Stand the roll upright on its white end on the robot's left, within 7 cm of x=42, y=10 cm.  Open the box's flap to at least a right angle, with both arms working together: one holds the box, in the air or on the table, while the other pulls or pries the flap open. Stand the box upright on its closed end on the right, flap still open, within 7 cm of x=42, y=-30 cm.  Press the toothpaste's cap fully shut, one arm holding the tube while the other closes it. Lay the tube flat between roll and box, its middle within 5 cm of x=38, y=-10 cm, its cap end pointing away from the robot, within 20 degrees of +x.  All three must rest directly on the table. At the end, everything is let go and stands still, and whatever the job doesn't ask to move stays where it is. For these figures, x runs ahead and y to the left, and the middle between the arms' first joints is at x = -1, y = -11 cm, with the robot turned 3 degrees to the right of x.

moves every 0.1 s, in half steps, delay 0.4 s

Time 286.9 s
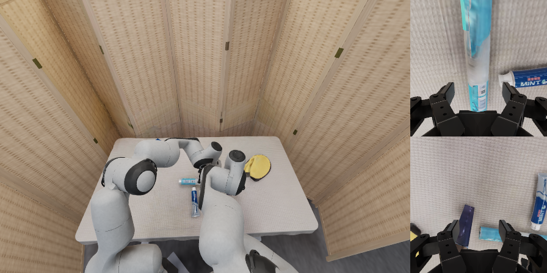C547 R528728363498600509401499484058e513621247 L484758394468595499499499400069e430633326

L506550506500500498488
L509534509502500498488
L513520511502500498490
L511518511
L509518511
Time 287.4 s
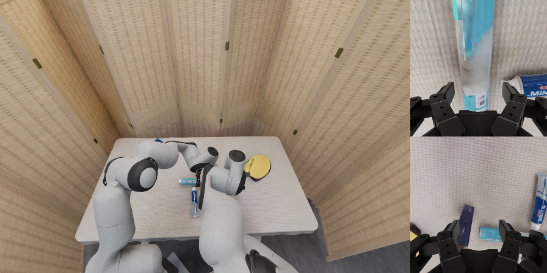C547 R528728363498600509401499484058e513621247 L479768393468595498499498400068e429636329

L507518511
L509518509
L509514509
L508510507
L505504508
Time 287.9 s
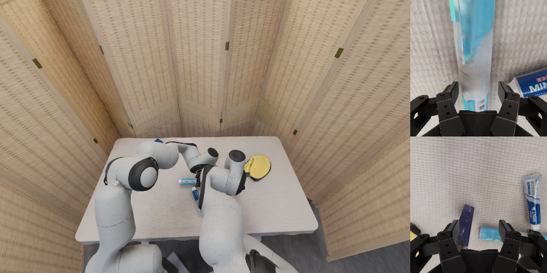C547 R528728363498600509401499484058e513621247 L480770393468595499499498400057e430637330

L504498506
L500494504
L498494500500500500460
L498494498500500500460
L496496496500500500460
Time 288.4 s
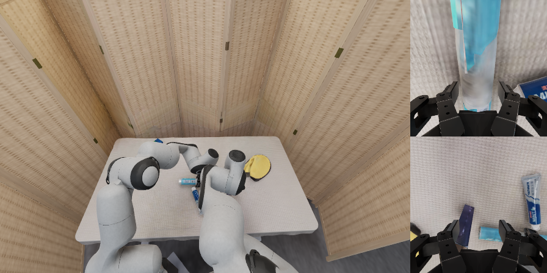C547 R528728363498600509401499484058e513621247 L481772394469595499499498400057e430639332

L496496496500500500460
L496496496500500500460
L496496496500500500460
L496496496
L496496496
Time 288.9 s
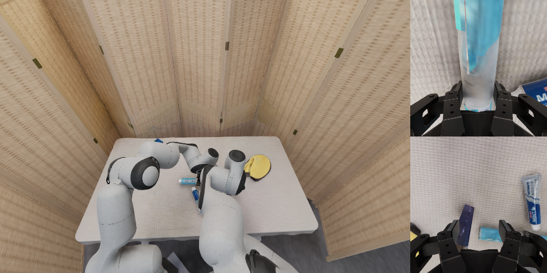C547 R528728363498600509401499484058e513621247 L481772395469595499500499400040e430639332

L496496496
L496496496
L494454496
L490414493500500496490
L479398489499500482490
L463396482496502470490
L443416476497504460490e440412402
L430438473495504452490e436422404
L428456469495504448490
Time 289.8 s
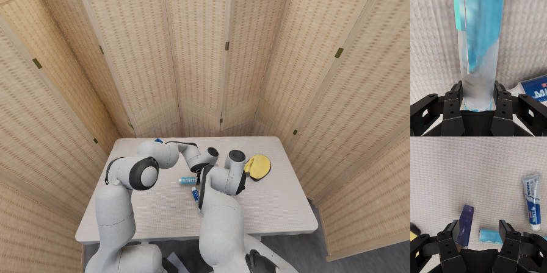C547 R528728363498600509401499484058e513621247 L481768395471596499500499400040e428637330

L432462467498504446490
L440462470500504446490
L446462472500504446490
L449460477500504446490
L453458481500502444490
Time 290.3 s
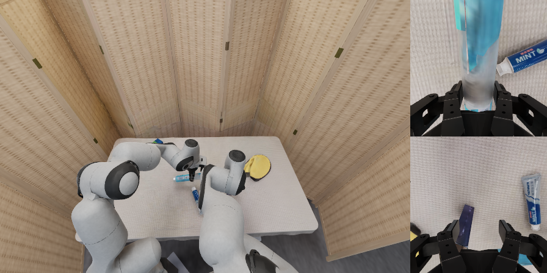C547 R528728363498600509401499484058e513621247 L472755393498600497498497400040e417625316

L457456487502502442490
L464454492502502438490
L472450494500502432490
L478444495499504426490
L480438499499504424490e335592451
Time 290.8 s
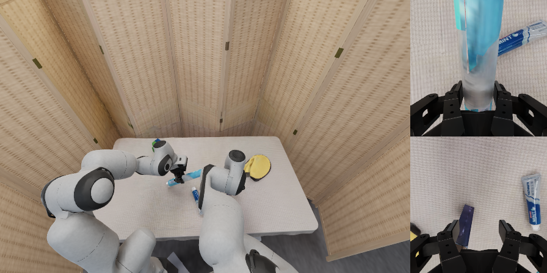C547 R528728363498600509401499484058e513621247 L458749386528596494495495400040e402621303

L480434501501502422490e343602448
L476428504501502422490
L471424508503500424490
L465424512503500424490
L461428513505500426490
